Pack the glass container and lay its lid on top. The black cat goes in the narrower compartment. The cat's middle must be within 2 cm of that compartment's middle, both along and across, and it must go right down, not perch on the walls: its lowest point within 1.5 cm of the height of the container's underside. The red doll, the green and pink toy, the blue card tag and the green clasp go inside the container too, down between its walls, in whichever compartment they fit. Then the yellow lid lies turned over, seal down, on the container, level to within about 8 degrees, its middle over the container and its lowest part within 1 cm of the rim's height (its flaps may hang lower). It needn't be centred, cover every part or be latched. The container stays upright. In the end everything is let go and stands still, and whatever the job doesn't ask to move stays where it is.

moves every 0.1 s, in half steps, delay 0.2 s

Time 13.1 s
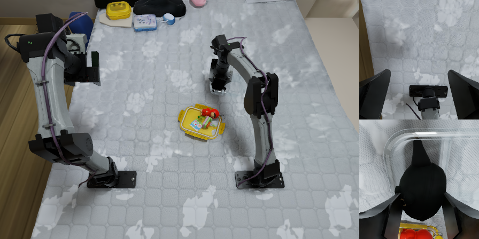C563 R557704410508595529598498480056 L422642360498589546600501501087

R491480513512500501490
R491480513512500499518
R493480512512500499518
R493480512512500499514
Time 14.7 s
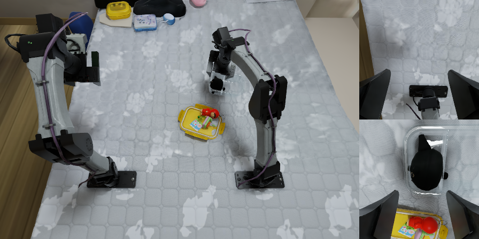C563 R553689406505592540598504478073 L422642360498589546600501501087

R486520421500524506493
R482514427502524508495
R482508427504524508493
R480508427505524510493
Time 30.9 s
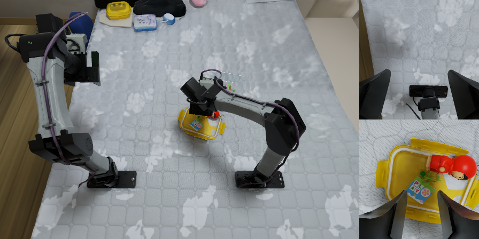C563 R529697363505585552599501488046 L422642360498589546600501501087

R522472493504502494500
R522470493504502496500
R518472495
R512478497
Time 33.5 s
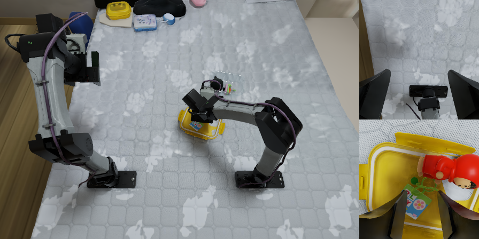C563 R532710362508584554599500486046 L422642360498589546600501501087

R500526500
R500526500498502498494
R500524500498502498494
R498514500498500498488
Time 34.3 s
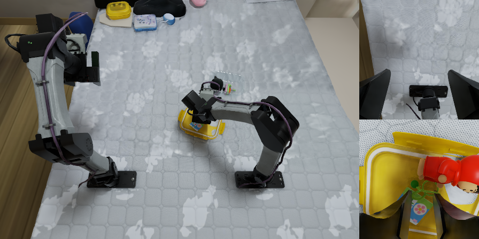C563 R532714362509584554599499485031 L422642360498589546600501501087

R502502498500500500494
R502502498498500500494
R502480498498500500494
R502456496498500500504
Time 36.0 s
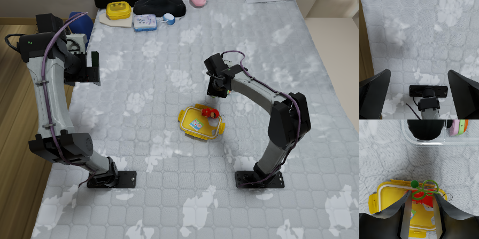C563 R548690383507587550597505478031 L422642360498589546600501501087

R524482543493488510500
R524482541493488510500
R528482544491488511500
R538480564491490513500
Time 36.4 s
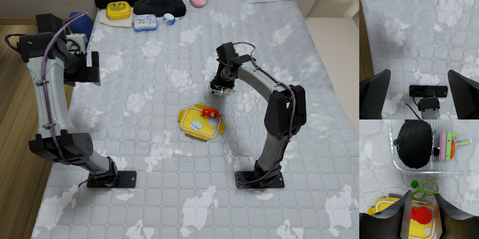C563 R556691394504588547597507477031 L422642360498589546600501501087

R552484569489492513500
R549488557489492513500
R539488546489490513500
R526488531489490513500
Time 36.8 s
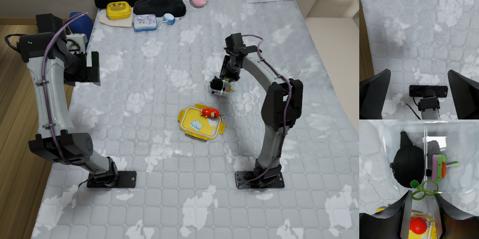C563 R563690405502589545597510476031 L422642360498589546600501501087

R519486525491490513500
R517486517491490511500
R517486513491490511500
R515488509492492508500
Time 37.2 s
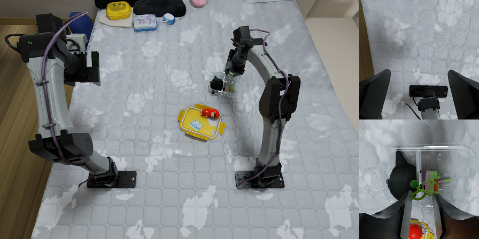C563 R569691413499591542596513476031 L422642360498589546600501501087

R512488505492492508500
R510488503492492508500
R508488506494492508500
R510488505494494508500
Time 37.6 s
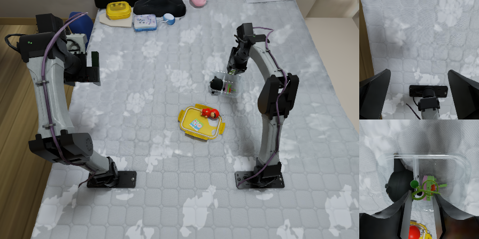C563 R571691416497591540596514476031 L422642360498589546600501501087

R510490503494494508500
R506488502496494508500
R504488496496494506500
R502488492496494506500
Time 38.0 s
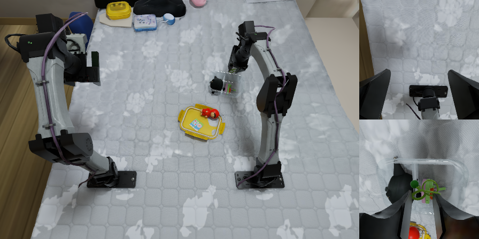C563 R573691419496592540596514476031 L422642360498589546600501501087

R500486494496494506500
R500486496498494506500
R500486496498494506500
R502490496498494506500
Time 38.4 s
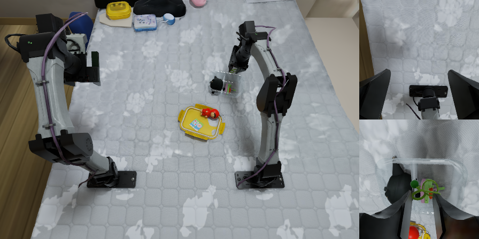C563 R573691418496592539596514476031 L422642360498589546600501501087

R502494496498496504500
hold
hold
hold
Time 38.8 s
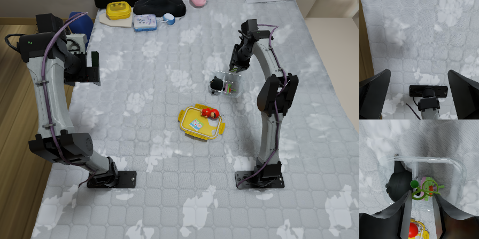C563 R573689418493592538596517478031 L422642360498589546600501501087

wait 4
R500518506
R501538510504500500500
R501564510
R502584508
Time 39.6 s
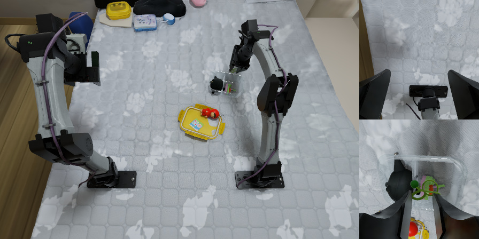C563 R573690418492592537596517479031 L422642360498589546600501501087

R501566516510500499500
R499548526516500501500
R500532530518500501500
R500528528518500501500
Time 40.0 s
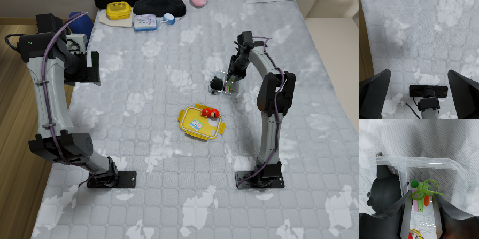C563 R573704415493595532596515478031 L422642360498589546600501501087

R501522520514502501500
R501518516510500501500
R501506512508500500500
R502502508506500500500
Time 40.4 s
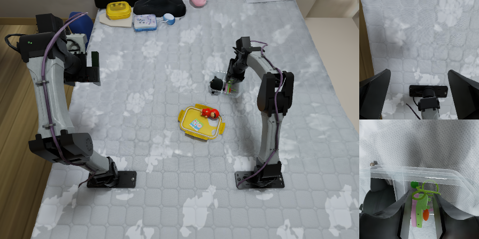C563 R573710416492594535596516478031 L422642360498589546600501501087

R502504506
R502504506
R502504506506502500514
R502502506506502500509
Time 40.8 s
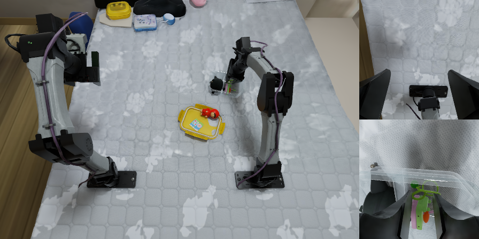C563 R573710417492593535596516479031 L422642360498589546600501501087

R502504506506502500506
R502498506
R502494506
R502490506
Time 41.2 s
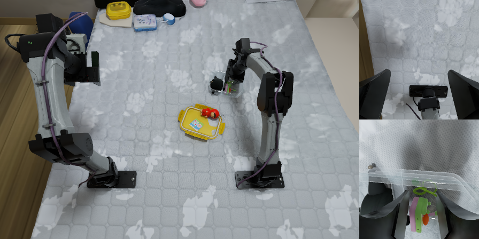C563 R573712417492593536596516479040 L422642360498589546600501501087

R502488502
R500464502
R500442502
R500400500
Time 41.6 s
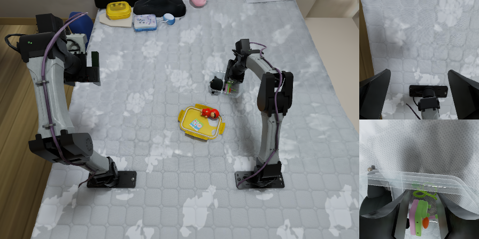C563 R573713417492593537596516479040 L422642360498589546600501501087

R500360500
R480362469502488500500
R462384432498476498500
R446434401494468496500
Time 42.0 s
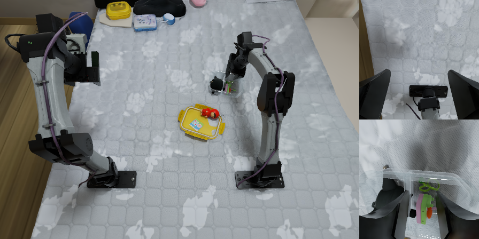C563 R573701421492591541596518480040 L422642360498589546600501501087

R432474394492460494500
R429498404494460494500
R429500420500458496504
R432492434508460500500
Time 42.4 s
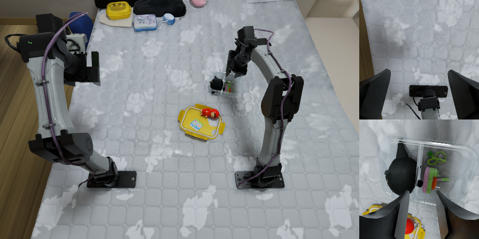C563 R568691409489592539598515491040 L422642360498589546600501501087

R435482444512462501500
R431478446516460501505
R429478444516458501505
R431484444514460501500
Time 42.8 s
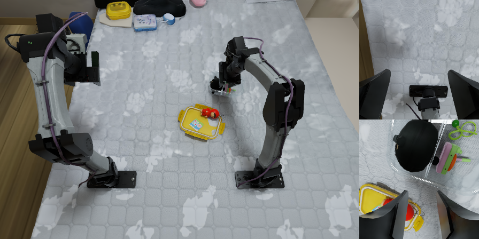C563 R559693396485592535599513508044 L422642360498589546600501501087

R431486444514460501505
R431486442516462501505
R433488442516462501500
R433486442516462501505
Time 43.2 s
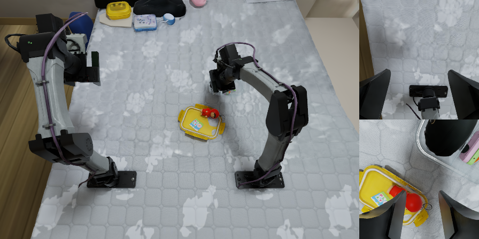C563 R550693386479591536596511527051 L422642360498589546600501501087

R433486444518462501505
R437486445516464501500
R435488442518464501500
R439488447518466501500
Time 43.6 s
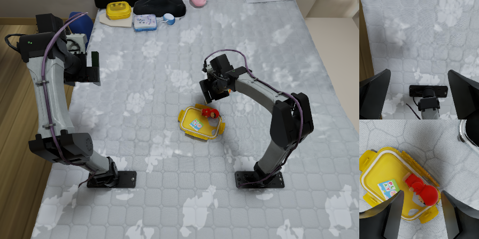C563 R540694375473589536589509544057 L422642360498589546600501501087

R445490451518470499500
R456486466516476501500
R467486476516482499508
R473488481514484499508
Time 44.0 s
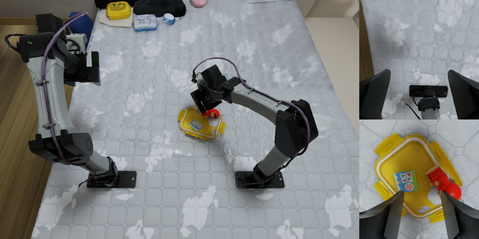C563 R531694365467588535580507559057 L422642360498589546600501501087

R475488481514486499505
R477488483512488499500
R481488487512490499500
R483488489510490499500
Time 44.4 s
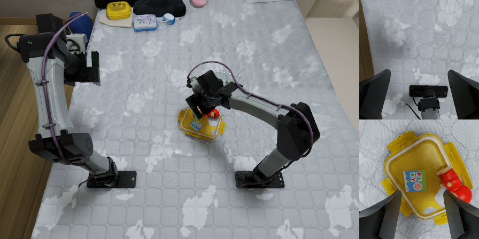C563 R527695361464586535575505565064 L422642360498589546600501501087

R483488489510490499500
R483488489510490499500
R485488489510492499500
R490488493510494499500
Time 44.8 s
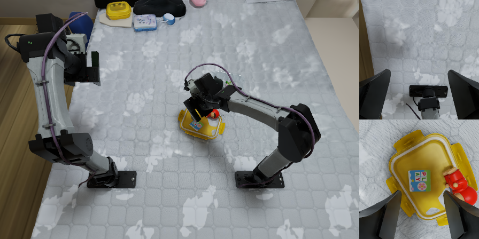C563 R525695358463586535573503568064 L422642360498589546600501501087

R492488498508496500500
R494488500508496500500
R494488500508496500500
R494488500508496500500
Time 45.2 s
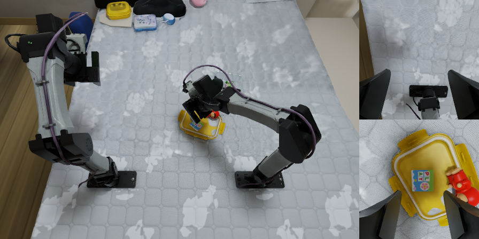C563 R524695357462585536572502570064 L422642360498589546600501501087

R494488500506496500500
R496488500506498500500
R498492502
R498494502
hold
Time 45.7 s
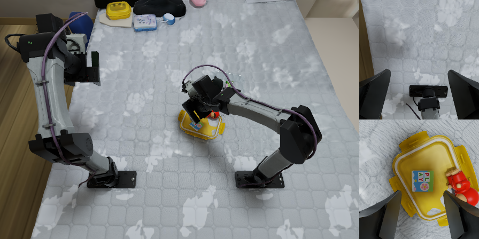C563 R524694357462585537571501571064 L422642360498589546600501501087

hold
hold
R496518504500498502500
R492536508502498504500
R494564508
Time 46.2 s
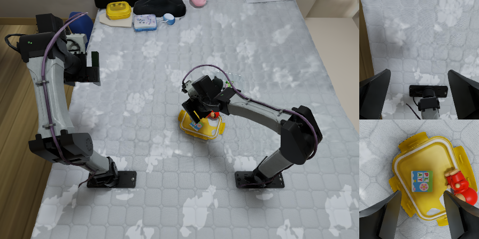C563 R524693357462584538571500571064 L422642360498589546600501501087

R496578506
R494568506
R494566506
R494560506
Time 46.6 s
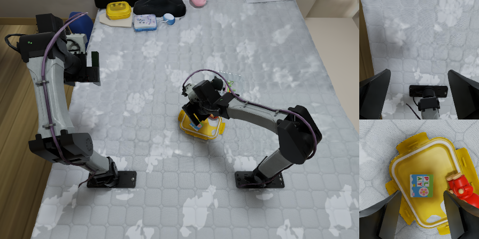C563 R524700358461583540570499571064 L422642360498589546600501501087

R496560504
R498558502494498498500
R500554500494498498500
R502550500494498498500
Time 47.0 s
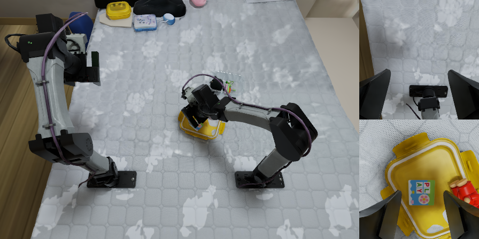C563 R523705358460582541570499571064 L422642360498589546600501501087

R502546498494500498500
R504546496492500496500
R506546494492500496500
R508546492490500497500
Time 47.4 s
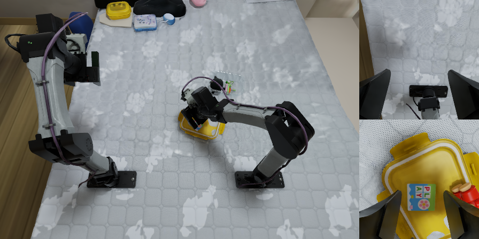C563 R523709359459582541570498572064 L422642360498589546600501501087

R509542489490500495500
R509538489490500495500
R507534490490500495500
R510534491490500495500
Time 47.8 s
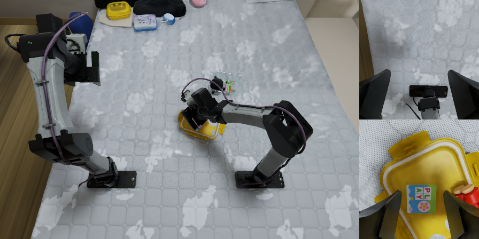C563 R523710359460582541570499572064 L422642360498589546600501501087

R510534491490500495500
R510534491490500495500
R507534490490500495491
R508528492492500496491
R506516494494500498482
R502506496496500500482
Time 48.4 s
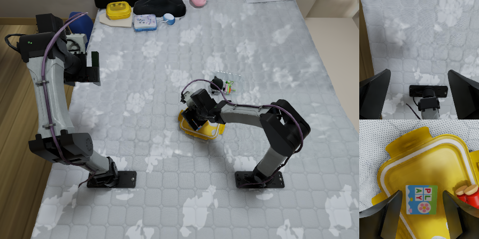C563 R523713358461584539570499572059 L422642360498589546600501501087

R502504496498500500487
R502504496498500500490
R502504496498500500491
R502504496498500500491
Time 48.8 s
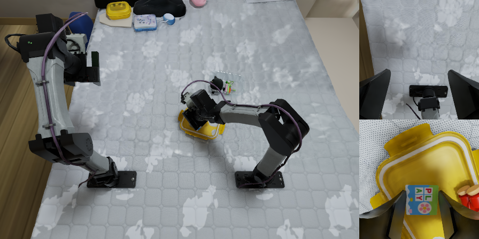C563 R523714358461584538570499572049 L422642360498589546600501501087

R502504496
R502504496
R502504496
R502504498
R502504498
R502504498
R502504498
R502504498
R502504498
R502504498
R502504496
R502504498
R502504498
R502480498
R502454498
R504408498
R502362500
R517334525502494498490
R539330546506490496490
R567384552501486486490
R581438544497480480490
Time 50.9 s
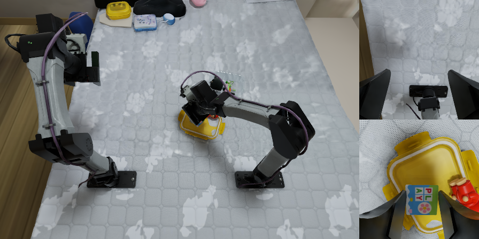C563 R523700360461585536569500573049 L422642360498589546600501501087

R580468538495476476490
R558482527497478480490
R552482533497476482490
R554478541499474484490
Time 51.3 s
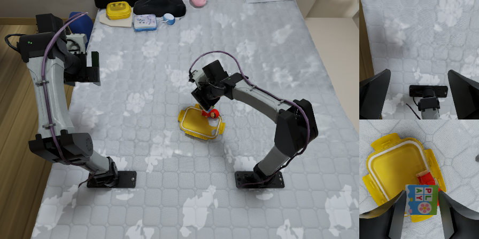C563 R535691370465587534566497575049 L422642360498589546600501501087

R561472559501474484490
R551472545501478486490
R548474541499476486490
R552474541497474484490
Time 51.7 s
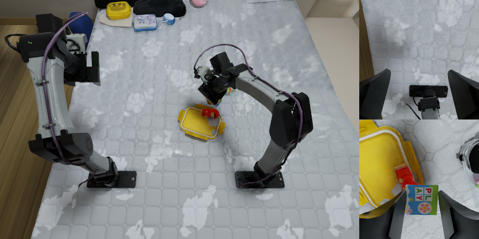C563 R544692378469590529559494581049 L422642360498589546600501501087

R563476555497474484490
R554476541497478486490
R554478535497476486490
R554478535495474484490
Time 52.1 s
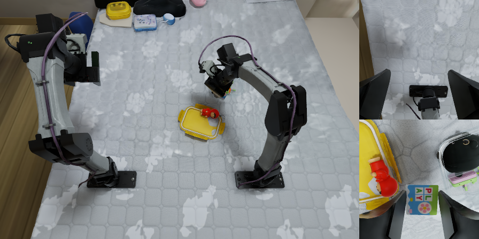C563 R552692387472592526551491585049 L422642360498589546600501501087

R563476547495474484490
R554478535495478486490
R556480531493476486490
R554480529491474486490
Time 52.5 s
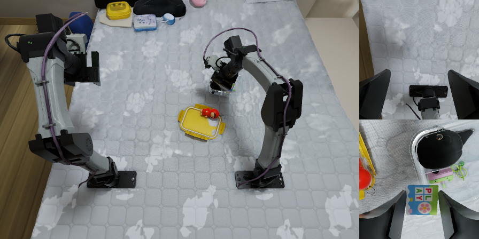C563 R561691396475594524543489590049 L422642360498589546600501501087

R554478535491476486490
R555482525491478486490
R538482502489484489490
R530482496491484490490
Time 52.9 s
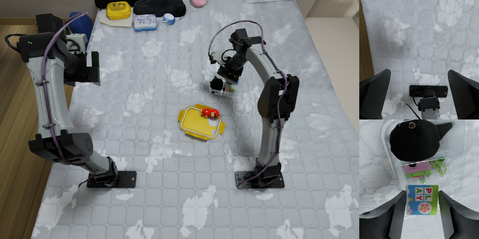C563 R569691405478595521534488593049 L422642360498589546600501501087

R528482496491486490490
R530482502493488490490
R530484502493490490490
R528484496491492490490
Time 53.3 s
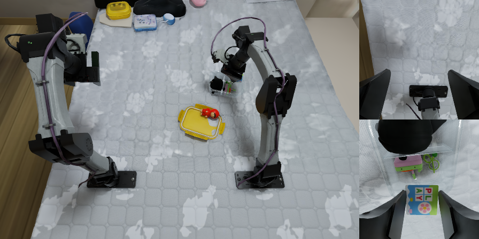C563 R572691408479596518528488595049 L422642360498589546600501501087

R526482495491492490490
R526482493491492490490
R528484490491492490490
R527486486491494490490
